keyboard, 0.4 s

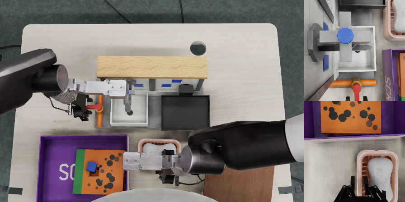R 24 1048 79, -34 94 2, 4 0 100, 18. L -179 1024 248, 21 98 0, -1 0 -100, 28. Camera 1092, 0 97 25, 100 0 0

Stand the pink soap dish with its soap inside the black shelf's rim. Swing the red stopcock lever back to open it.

R> f7 s1 x1 L> f6 x1
